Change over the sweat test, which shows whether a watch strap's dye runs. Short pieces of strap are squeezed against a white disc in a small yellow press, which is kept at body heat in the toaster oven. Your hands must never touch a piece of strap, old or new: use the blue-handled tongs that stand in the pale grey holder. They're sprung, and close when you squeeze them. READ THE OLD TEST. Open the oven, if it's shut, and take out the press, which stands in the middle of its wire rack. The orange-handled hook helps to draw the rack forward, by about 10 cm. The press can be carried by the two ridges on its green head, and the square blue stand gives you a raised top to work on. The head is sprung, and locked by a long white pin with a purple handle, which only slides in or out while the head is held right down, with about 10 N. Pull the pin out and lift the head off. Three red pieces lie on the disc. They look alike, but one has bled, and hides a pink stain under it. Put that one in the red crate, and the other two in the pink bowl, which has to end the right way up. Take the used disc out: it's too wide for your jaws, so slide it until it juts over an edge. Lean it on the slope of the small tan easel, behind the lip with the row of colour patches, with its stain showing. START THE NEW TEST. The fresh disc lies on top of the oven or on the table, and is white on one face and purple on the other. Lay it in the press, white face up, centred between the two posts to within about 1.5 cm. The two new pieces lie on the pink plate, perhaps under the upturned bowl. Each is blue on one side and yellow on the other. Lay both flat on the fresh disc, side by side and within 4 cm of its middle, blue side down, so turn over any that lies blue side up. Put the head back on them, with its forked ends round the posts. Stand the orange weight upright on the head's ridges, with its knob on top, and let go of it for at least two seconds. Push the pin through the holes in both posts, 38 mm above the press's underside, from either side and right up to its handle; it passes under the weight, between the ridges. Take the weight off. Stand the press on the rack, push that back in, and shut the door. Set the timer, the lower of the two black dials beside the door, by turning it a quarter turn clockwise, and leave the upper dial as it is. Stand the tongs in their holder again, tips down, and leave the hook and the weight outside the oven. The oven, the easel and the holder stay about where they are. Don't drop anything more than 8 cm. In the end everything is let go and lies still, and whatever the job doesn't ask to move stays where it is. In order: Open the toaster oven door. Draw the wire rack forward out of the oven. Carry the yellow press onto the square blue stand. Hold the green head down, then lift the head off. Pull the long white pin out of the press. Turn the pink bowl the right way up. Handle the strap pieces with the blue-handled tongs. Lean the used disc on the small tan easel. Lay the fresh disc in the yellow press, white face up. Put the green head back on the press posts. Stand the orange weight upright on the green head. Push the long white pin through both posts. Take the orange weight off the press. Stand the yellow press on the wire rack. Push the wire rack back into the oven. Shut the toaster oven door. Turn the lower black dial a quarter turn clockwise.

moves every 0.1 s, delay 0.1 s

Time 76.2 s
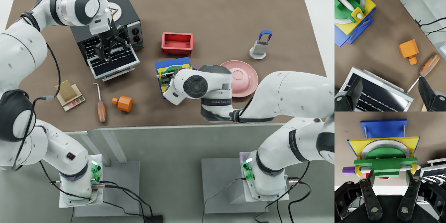C565 R509752411484579560402493483047e611656318 L457738420521595475437493422082e398655327

R520491496493509508495 L551510509497518496500
R519496498492510509500 L549509508497517496500
R519499499491510509500 L550509507497518496500
R518500499491510509500 L551509506496518496500
R516500499491509509500 L549508505496518496500
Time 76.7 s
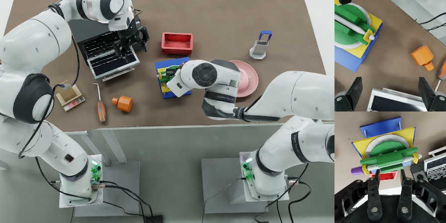C565 R513749412482582554402481496042e617656317 L472742423518593469423494437082e407655338

R516499499491510509500 L550508506496518496500
R516499499491510510500 L551508506496518496500
R515500498491510509500 L549508506496517496500
R516500498490510509500 L550508506496517495500
R516501497490511509500 L551508506495518495500
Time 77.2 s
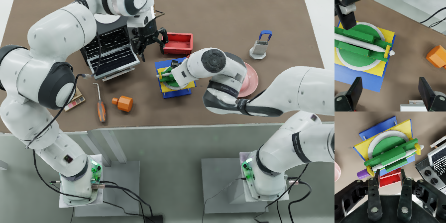C565 R516748415478586546406469513042e620656318 L488746425514591461410495456082e418659351

R515501497490510509500 L549508506495517495500
R517501497488512509500 L548512504495516495500
R518501498486514510500 L548517501496516495500
R519500498485515511500 L536522495497511496500
R518500499484516511500 L525524490498507497500
